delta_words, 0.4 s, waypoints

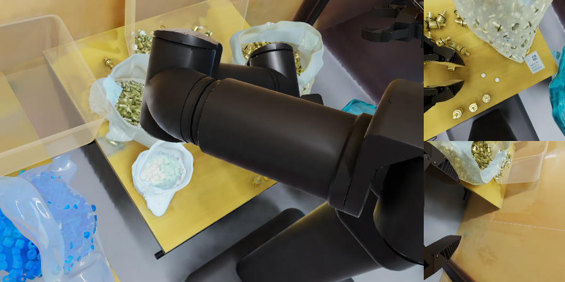R 609 693 825, -68 56 47, 56 -1 83, 94. L 330 831 483, 23 96 15, 18 11 -98, 28. Camera 884, 22 85 48, 97 -25 0

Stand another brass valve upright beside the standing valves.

L left 7 down 3 away 42 tipaway 4 cw 23 tipleft 17 open 1
